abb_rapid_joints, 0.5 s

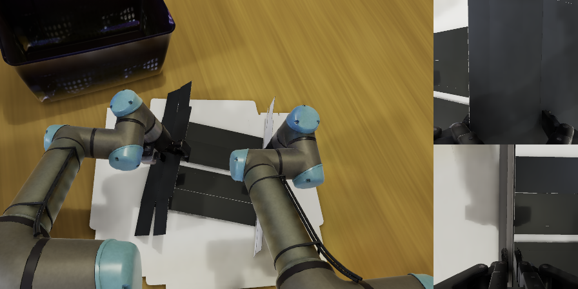R joints -90 -104 -108 -58 91 14, 540 -364 126, 1 3 -100, 22 97 3, 10. L joints -95 -119 -95 -60 62 9, 585 -78 94, -11 -45 -89, 20 86 -47, 80. Camera 136 -5 1114, 43 -18 -88, -8 -98 16
T_ROB_R: MoveAbsJ [-89.7,-104.0,-107.8,-57.9,91.4,13.8], vmax, fine, tool0;
T_ROB_R: g_MoveTo 10.0;
T_ROB_L: MoveAbsJ [-95.4,-118.9,-95.2,-60.3,62.0,9.3], vmax, fine, tool0;
T_ROB_L: g_MoveTo 80.1;

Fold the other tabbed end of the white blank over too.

T_ROB_R: MoveAbsJ [-89.7,-104.0,-107.8,-57.8,91.4,13.8], vmax, fine, tool0;
T_ROB_R: g_MoveTo 4.3;
T_ROB_L: MoveAbsJ [-96.4,-120.2,-95.8,-58.0,61.8,8.2], vmax, fine, tool0;
T_ROB_L: g_MoveTo 79.9;
